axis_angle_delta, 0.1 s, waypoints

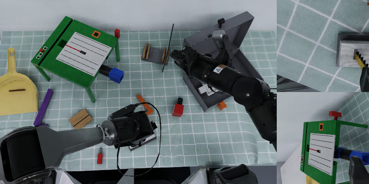R 318 -127 313, 66 56 -50, -17 -54 -82, 24. L 134 -8 80, 2 5 -100, 45 -89 -3, 2. Camera 0 2 847, 37 -3 -93, -1 -100 3

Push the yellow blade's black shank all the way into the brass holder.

right position: -4.7 4.7 0.1; rotation: 0.76 0.64 -0.08 31.6; gripper: 2.2
left position: -0.1 0.1 3.7; rotation: -0.93 0.23 -0.28 0.8; gripper: 0.0
